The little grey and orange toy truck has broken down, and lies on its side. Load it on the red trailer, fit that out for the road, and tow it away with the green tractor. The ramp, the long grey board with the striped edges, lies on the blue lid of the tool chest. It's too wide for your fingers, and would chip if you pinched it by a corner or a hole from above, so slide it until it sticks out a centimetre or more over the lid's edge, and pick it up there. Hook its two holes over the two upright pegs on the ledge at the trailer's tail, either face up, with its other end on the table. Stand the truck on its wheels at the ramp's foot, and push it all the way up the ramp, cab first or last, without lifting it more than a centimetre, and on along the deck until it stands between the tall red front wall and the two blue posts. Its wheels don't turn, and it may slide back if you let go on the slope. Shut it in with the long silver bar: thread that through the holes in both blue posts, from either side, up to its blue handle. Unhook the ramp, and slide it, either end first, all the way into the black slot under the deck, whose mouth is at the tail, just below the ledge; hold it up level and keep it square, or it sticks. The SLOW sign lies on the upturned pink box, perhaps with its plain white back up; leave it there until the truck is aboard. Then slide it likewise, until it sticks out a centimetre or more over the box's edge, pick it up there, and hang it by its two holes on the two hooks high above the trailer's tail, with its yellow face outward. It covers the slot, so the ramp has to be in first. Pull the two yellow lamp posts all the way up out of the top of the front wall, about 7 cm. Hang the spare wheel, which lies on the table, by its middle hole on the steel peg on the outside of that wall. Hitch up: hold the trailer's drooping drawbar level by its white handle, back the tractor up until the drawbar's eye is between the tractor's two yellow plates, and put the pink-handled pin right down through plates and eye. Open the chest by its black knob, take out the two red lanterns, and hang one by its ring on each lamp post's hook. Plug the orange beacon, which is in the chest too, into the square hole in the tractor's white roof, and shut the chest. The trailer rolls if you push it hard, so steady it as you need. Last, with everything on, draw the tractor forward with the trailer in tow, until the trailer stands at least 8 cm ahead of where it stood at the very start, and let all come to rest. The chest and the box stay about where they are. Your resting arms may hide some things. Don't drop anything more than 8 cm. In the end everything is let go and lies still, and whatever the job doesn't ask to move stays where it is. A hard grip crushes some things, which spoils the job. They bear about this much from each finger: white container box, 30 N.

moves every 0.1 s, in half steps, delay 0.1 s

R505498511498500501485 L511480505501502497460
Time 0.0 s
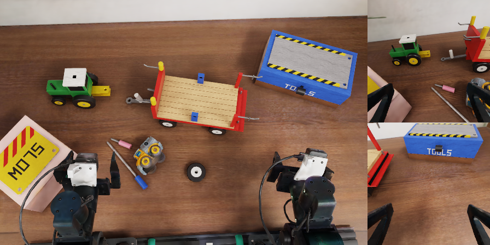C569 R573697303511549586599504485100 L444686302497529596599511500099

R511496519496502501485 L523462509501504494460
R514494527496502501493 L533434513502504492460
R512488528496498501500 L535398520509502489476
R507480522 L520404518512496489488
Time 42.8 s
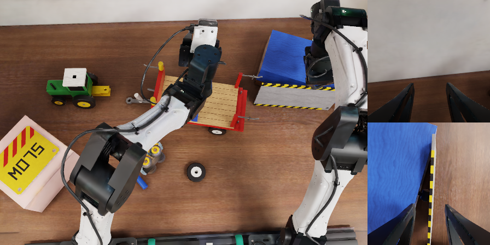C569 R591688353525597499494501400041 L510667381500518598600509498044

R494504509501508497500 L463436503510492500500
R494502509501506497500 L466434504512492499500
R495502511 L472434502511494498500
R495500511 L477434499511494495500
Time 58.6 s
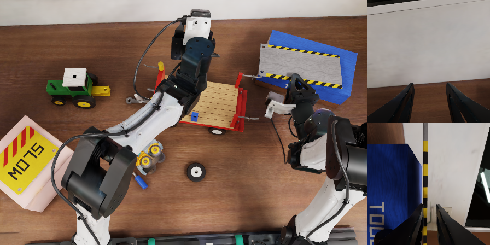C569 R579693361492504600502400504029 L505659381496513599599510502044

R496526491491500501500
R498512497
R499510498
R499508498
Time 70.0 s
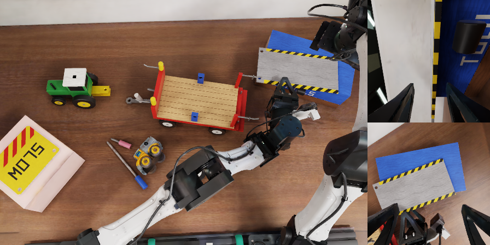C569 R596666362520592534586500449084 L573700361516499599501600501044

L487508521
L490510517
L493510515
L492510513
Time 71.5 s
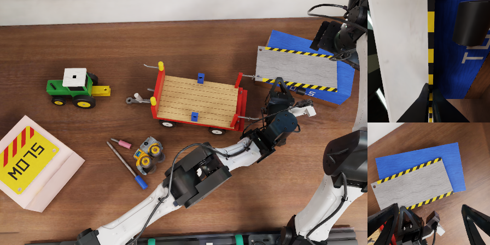C569 R596666362520592534586500449084 L571701364517499599500600500005

R469504483504500499514 L498460501
R451510468502500499507 L501446497
R438512462502500499500 L503432493
R425518461503498498500 L513430477
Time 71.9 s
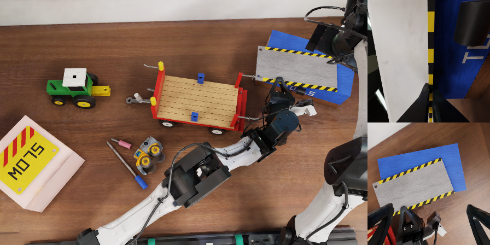C569 R592666361521590539586501449098 L571701364517502599499600498004

R425524457503500498500 L522426461
R425524454501502497500 L534422440505500497496
R427524453502502496500 L548418418507500495496
R441522463 L550418417507500495496
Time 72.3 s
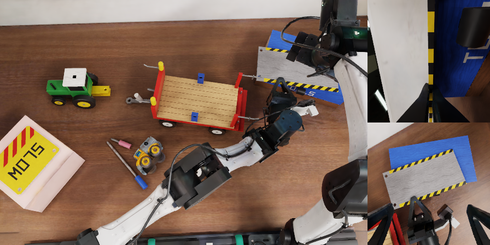C569 R580667356522587543588502452098 L573700360516503599498600497004

R440524459502504496500 L552414413507500493496
R433526456503504498500 L548408418507498493496
R432528454502504496500 L542406427507498493496
R431526455505504497500 L544404426509498492496
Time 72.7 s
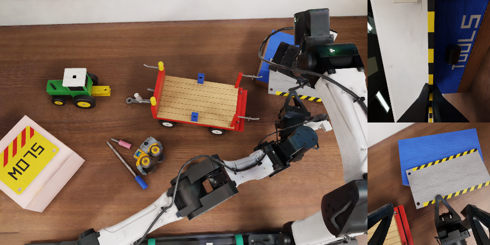C569 R571669351524585546588502453098 L580699350517504598496600496004

R431526453507504495500 L543402425508498490496
R437528454504504495500 L536404432508496490496
R436526452504506495500 L521420435507496493496
R434528453505506494500 L509430438508496494496
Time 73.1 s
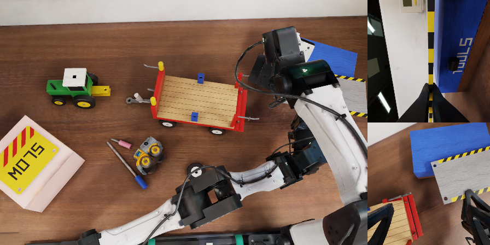C569 R558670345525582551589502454098 L587694340519503598497600497004

R443528456504506495500 L501434448507496495496
R443526456505508494500 L487442453506496501496
R442524455508508494500 L478440457506496501496
R449524457505506494500 L478434461506496498496
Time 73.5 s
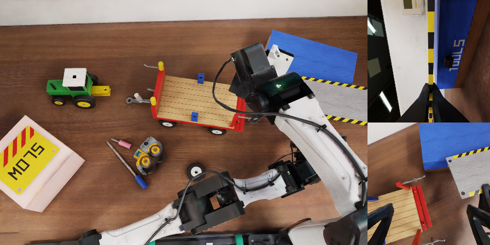C569 R546672340526580555589502455098 L585696335518503598494600498004

R449524457507506493500 L477434463506498498496
R445526455507508493500 L473438460507498500496
R451530456504506492500 L477440463507500500496
R451534456504508492500 L473446458507500503496
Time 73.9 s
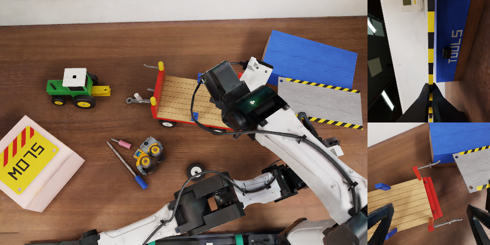C569 R535672334526576560590504456098 L581696333517503599493600499004

R448540456504508488500 L467450455507500503496
R458542463502506489500 L476446458507500503496
R479534480502506492500 L472448459505500504496
R500524490500508493500 L462454455506500505496
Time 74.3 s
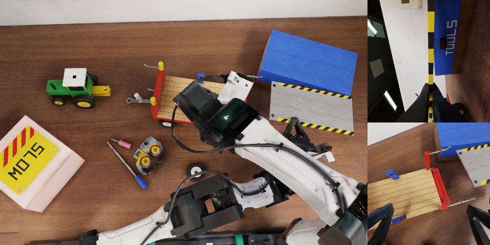C569 R528674330528574561590504456098 L576698330517503598489599499004

R503526491499504491500 L450460459506498505496
R503526491496502491500 L445464465507498507496
R500526490496500491500 L442470482506498508496
R500528490494500492500 L442472496507500510496
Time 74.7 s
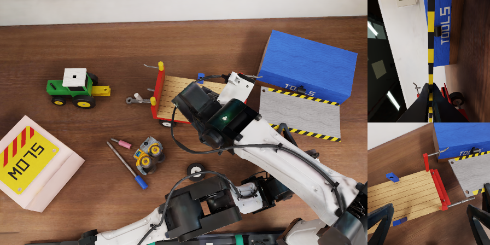C569 R528674330529573562588505453098 L567701326517503599484599500004

R500526490494500492500 L455466502506500505496
R503520493495500493500 L461462510508500504496
R502510496 L468460510507500503496
R503504498 L474458508506502501496
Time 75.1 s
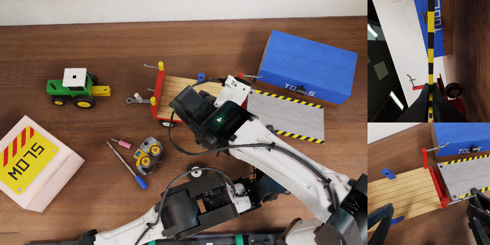C569 R528677329531573561588501453098 L559704327516503599479598500004

L479458505506502501496
L482454502506502498496
L490450500508502497496
L489452498507502495496
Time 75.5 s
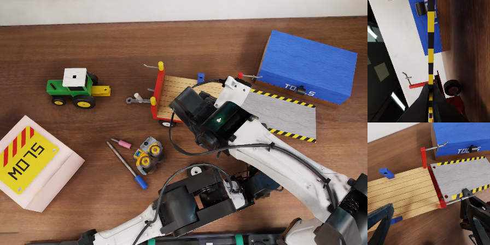C569 R529677329532573561588500453098 L556705329516503599477597501004

L487456499505502497496
L484462499
L484462501505500497496
L486462500505498497496
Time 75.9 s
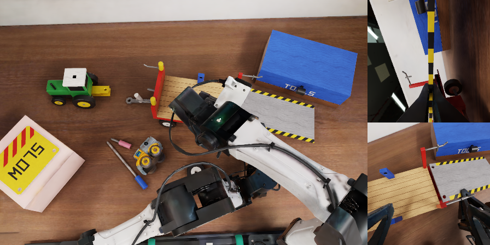C569 R529677329532573560588500453098 L555705329518503598477597501004

L487462499
L489462498
L489462498
L489462498
L489462498
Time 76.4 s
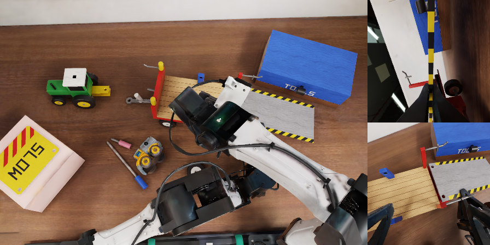C569 R529677329532573560588500453098 L554705329518503598477597501004

L493464500505498497496
L497468499
L499482498
L498496497
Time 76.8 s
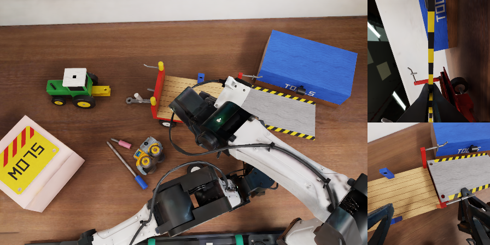C569 R529677329532573560588500453098 L554700329517500598479598503004

L499504498
L501504497
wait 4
L502506499
L502510499
L502514499
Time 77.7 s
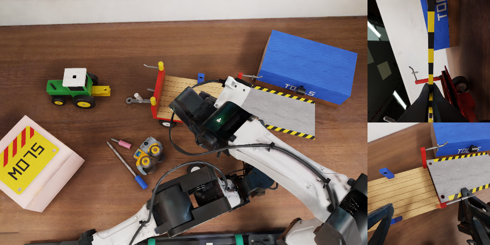C569 R529677329532573560588500453098 L553700329517500599479598504004

L502520499
L502524499
L502530499
L502534499
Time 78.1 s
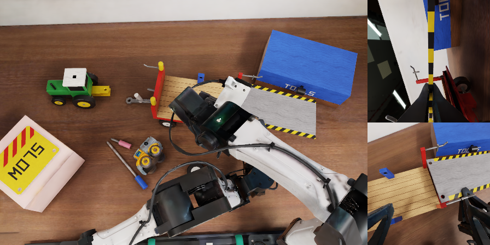C569 R529677329532573560588500453098 L553699329517499599481598504004

L502538499
L502544499496498505496
L502548499496498505496
L502546499496498505496
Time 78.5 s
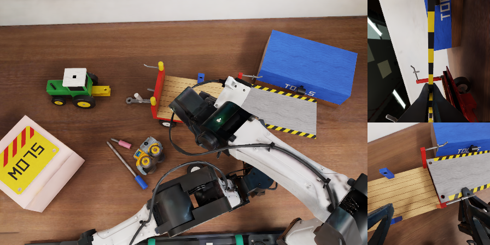C569 R529677329532573560588500453098 L553700329517499599481598504004

L502542499
L502534499
L502534499
L502534499
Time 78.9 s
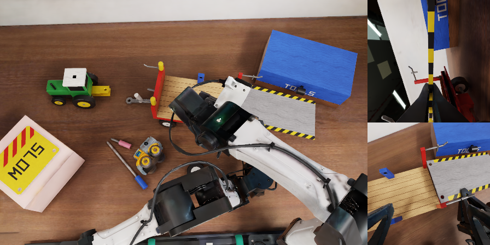C569 R529677329532573560588500453098 L553701329517499599480598504004

L502528499
L502514499
hold
hold
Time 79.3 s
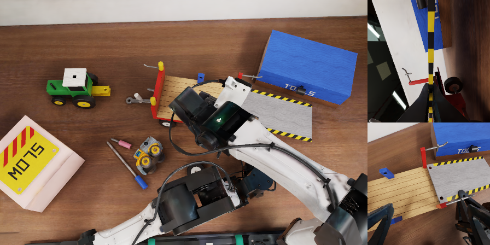C569 R529677329532573560588500453098 L553705329517501599479598503004

hold
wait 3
L500504500
L502508499
L501512497499502503496
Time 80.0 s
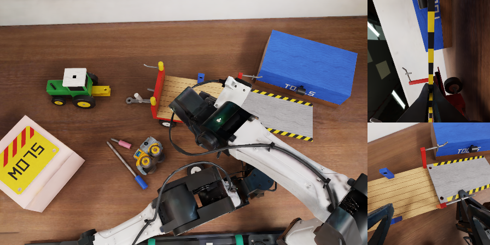C569 R529677329532573560588500453098 L553705329516500599480598503004

L501514497
L499512498
L499512498
L499510498
L499510498
L499510498
L499510498
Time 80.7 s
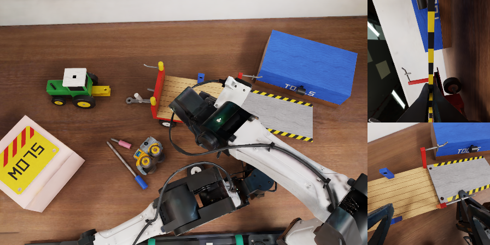C569 R529677329532573560588500453098 L554706329516500599480598503004

L499508498
L499504498
hold
hold
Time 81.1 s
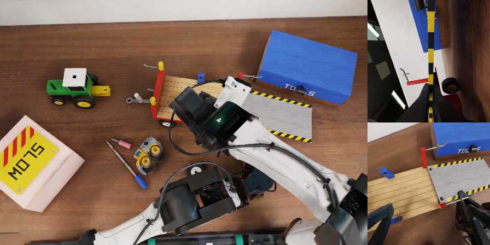C569 R529677329532573560588500453098 L553707329516501599479598503004

L497506499501502504496
L497510499503500508496
L497514499502500511496
L497518499502500513496
L498512501501500509496
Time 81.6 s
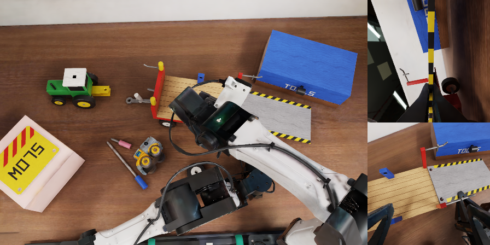C569 R529677329532573560588500453098 L553708328517500599477597504004

L498510501
L498508501
L498508501
L498508501
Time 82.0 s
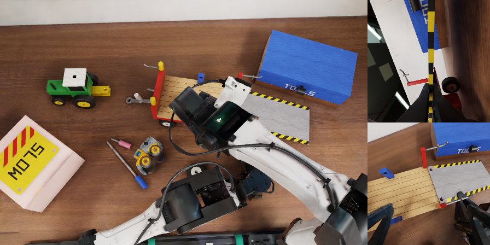C569 R529677329532573560588500453098 L553708328517500599475597505004

L498508501
L498506501
L498506501
L498506501
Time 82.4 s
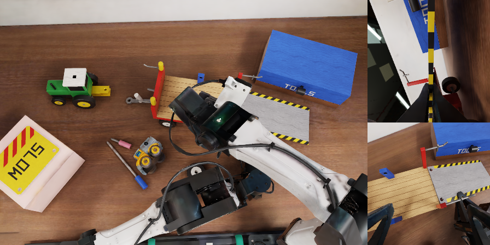C569 R529677329532573560588500453098 L553708328517500599474596505004

R505472494507500507500 L498506501498500501520
R511442488515500514500 L500504500500500500520
R510444490515500514500 L500502500500500500514
R512438489516500516500 L499492491
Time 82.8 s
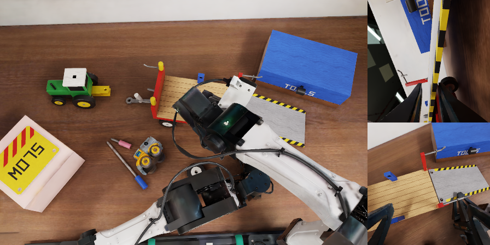C569 R530670327527571565588509454098 L553710328517501599473596504023

R511440488516500516500 L498486479
R511444488515500514500 L496486476
R507464493508500509500 L499482467
R500488500 L502474460
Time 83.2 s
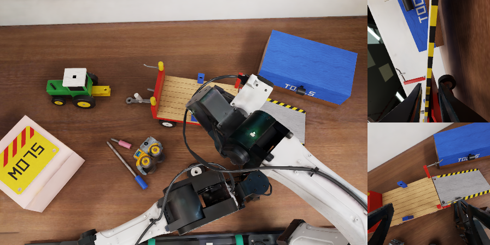C569 R532661325521567571587521455098 L551711326516501599472596503023

R495502503 L506462459
R495502503 L510452462
R495502503 L521428464
R495502503 L528402466
